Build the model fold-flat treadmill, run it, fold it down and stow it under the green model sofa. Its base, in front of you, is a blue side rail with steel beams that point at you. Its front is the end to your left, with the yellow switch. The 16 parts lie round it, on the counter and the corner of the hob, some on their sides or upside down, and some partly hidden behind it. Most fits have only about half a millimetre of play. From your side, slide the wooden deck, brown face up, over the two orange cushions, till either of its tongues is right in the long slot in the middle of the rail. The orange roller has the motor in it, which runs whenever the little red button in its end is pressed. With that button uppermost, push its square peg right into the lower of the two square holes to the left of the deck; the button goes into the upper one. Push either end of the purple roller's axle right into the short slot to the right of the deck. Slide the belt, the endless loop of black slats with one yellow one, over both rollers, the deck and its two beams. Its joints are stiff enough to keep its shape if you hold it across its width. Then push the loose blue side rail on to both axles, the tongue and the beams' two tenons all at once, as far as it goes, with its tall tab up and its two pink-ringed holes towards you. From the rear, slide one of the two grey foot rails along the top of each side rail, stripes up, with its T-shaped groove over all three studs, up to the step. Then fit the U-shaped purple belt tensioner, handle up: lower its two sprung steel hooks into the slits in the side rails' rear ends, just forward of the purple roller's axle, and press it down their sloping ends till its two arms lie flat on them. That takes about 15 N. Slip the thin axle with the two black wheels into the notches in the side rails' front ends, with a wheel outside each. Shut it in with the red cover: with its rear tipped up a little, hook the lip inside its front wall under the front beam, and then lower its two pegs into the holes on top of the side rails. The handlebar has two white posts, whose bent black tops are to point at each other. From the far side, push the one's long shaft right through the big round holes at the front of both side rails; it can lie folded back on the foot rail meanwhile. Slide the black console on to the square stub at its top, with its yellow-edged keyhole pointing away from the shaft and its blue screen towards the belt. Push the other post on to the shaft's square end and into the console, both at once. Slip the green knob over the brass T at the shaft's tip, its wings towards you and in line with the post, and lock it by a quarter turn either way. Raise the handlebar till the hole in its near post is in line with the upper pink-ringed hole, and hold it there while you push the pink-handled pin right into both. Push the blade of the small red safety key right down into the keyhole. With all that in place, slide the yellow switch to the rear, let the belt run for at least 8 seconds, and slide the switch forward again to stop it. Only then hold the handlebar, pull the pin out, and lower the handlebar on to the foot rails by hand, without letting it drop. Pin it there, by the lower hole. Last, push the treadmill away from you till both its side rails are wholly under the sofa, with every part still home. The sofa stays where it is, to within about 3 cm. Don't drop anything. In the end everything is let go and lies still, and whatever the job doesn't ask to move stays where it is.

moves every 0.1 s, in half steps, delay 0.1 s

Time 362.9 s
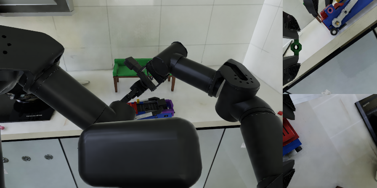C533 R477629421438577514542518589082e564569350 L464626382483550585439563451035e439533325

L558512497499528528490
L558514497497530528490e558510509
L556516497497530528490e531520514
L550512498499530528490
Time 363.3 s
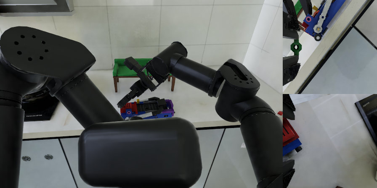C533 R477629421438577514542518589082e564569350 L475628383490548587420548465035e449535327

L544516498493530526490
L524510497497520516490
L508504496500510508490
L500502496
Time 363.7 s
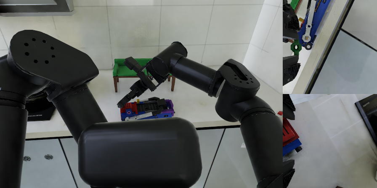C533 R477629421438577514542518589082e564569350 L481630383497550587411538475035e450536327

L500500498
hold
hold
hold
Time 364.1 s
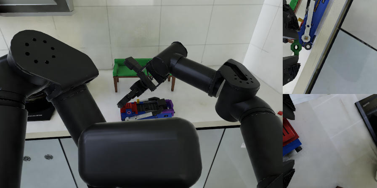C533 R477629421438577514542518589082e564569350 L481630383497550587411537475035e450536328

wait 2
L510508506500506506490
L517514513501510512490
L510514506500508510490
L504514504500506510490
L510512506502508510490
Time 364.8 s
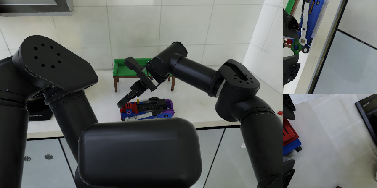C533 R477629421438577514542518589082e564569350 L484631385498549587407531481035e449538329

L508516506500508508490
L504514506500506506490
L508508510502506506490
L508510508500506508490
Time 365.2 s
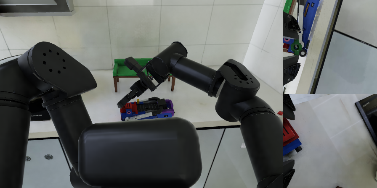C533 R477629421438577514542518589082e564569350 L486633386501548587405527486035e448541330

L506510508500506508490
L506504508500504504490
L502504506
hold
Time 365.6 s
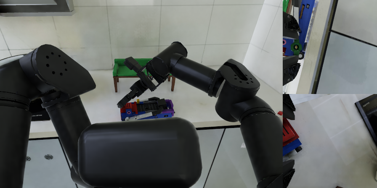C533 R477629421438577514542518589082e564569350 L487634387502549587403523489035e447542331

hold
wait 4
Le476516509
Le451532514
L494502502e439542513
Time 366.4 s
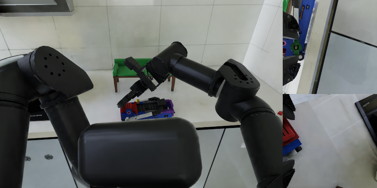C533 R477629421438577514542518589082e564569350 L488634387502549587403523489035e444543332

L496502502e439544511
L498502502e442544507
hold
hold
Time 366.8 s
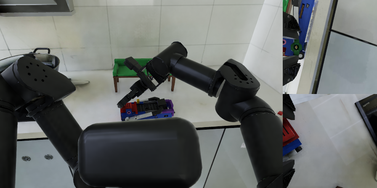C533 R477629421438577514542518589082e564569350 L487634387501549587403523488035e433551333

hold
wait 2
R490512502
R484520503
R482522503
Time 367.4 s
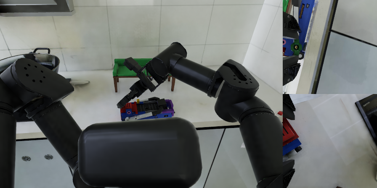C533 R475631421438577514542518589082e563570350 L487634387501549587403523489035e432551333

R490516504
R492514504
R492512504
R494512504
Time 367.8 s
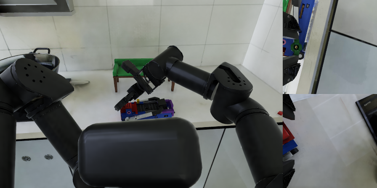C533 R473633421438577513542519589082e560572350 L487634387501549587403523489035e432551333

R494512506
R496510504
R498506498
R498504492
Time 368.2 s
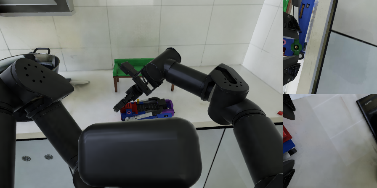C533 R473635422438577514542518589082e559573350 L487634387501549587403523489035e432551333

R498502494
R498502496
hold
hold
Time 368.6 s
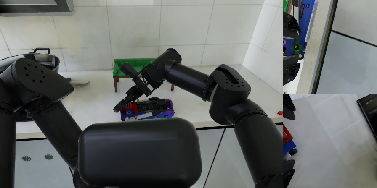C533 R473635421438577514543518589082e560573350 L487634387501549587403523489035e432552334

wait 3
L498502506
L498504510502500502490
L496504510
L498504508e468524500
L498502510e460528498
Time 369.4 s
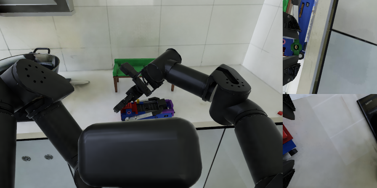C533 R473635421438577514543518589082e560573350 L487635389501548588403522489035e430553334

L495502512
L500500510
L500500506
hold
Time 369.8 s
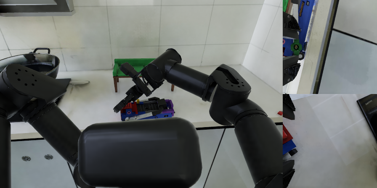C533 R472635421438577514543518589082e560573350 L487635391501548588403522489035e426556333

hold
hold
L500500504
L500500508
L497500512
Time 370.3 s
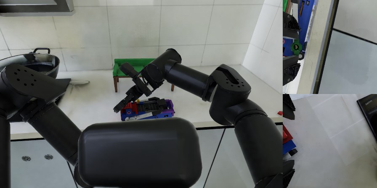C533 R472635421438577514542518589082e560573350 L487635392501548588403522489035e425556333

L497500512e482512497
L497500512e480514497
L498500510
L498500506
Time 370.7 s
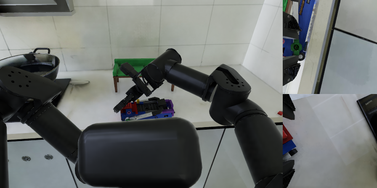C533 R472635421438577514542518589083e560573350 L486635394501548588403522489035e423557333

hold
hold
hold
L500500502503500484490
L500500502503500470490
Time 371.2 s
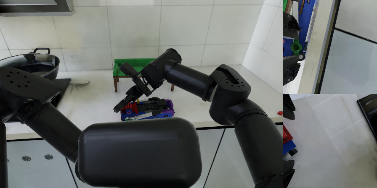C533 R472635421438577514543518589083e560573350 L487635394503548588404526489035e421560332

L498500500504500464490
L496500500504498464490
L496500500504498464490
L498502500504498462490
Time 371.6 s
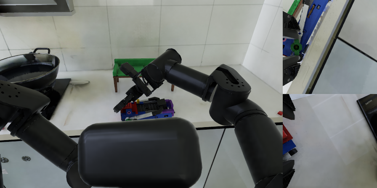C533 R473635421438577515543518589083e560573350 L487635394515543589414550491035e412569330

L496502500504498462490
L496500500504498464490e447574469
L496500500504498464490e450576464
L496502500504500464490
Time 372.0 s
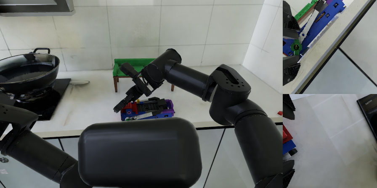C533 R472635421438577514543518589083e560573350 L487634394525535590430571493035e404581325

L496502500504500464490
L496502500504498464490
L496500500502498462490
L496500500502498462490e474566453
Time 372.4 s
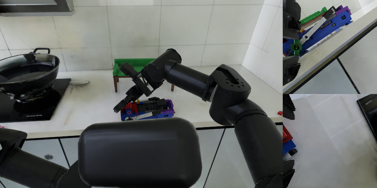C533 R472635421438577514543518589083e560573350 L487634394534524591451587496035e397594317

L496500500504498464490
L496502500504498464490
L498502502502498464490
L496502502502498464490
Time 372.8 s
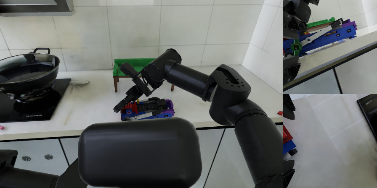C533 R472635421438577514543518589083e560573350 L487634394538512592475597498035e393605308

L496500502504498464490
L496500502504498464490
L496500500504498464490
L496500502504498464490
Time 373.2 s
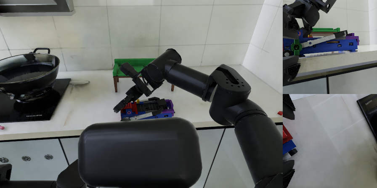C533 R472635421438577514542518589083e560573350 L487634394539499592501600501035e392613301

L496502502504500464490
L496500502504500464490
L496502502501498480490
hold
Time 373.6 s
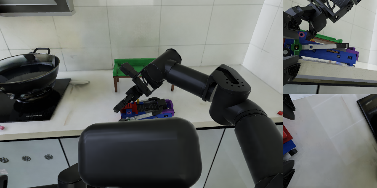C533 R472635421438577514542518589083e560573350 L487634394538488592523597503035e393618297

hold
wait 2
R506490510 L498500502500500500514
R511484519 L498500502500500500512
R523468515 L494502492500500500510
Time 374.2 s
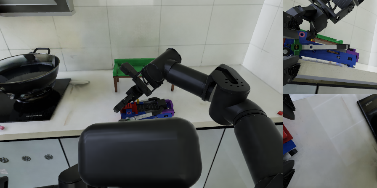C533 R473634421438577512541519589083e561572350 L486634395537488592523597503042e393619296

R532460510 L495500480500500500505
R530460503 L497500476
R516470503 L501498480
R506482504 L499500480
